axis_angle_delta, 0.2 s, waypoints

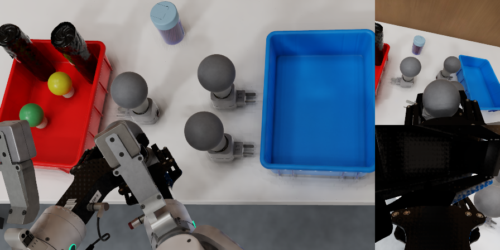R 518 21 134, 70 43 -58, 53 -85 1, 45. L 518 26 213, 84 -26 -48, -8 -92 37, 60. Camera 290 -214 870, 35 21 -91, 4 -98 -21

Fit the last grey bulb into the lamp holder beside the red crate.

right position: 0.0 0.1 0.1; rotation: -0.41 -0.39 -0.83 0.6; gripper: 0.0
left position: 0.0 -0.2 0.0; rotation: -0.06 -0.04 1.00 0.7; gripper: 1.9
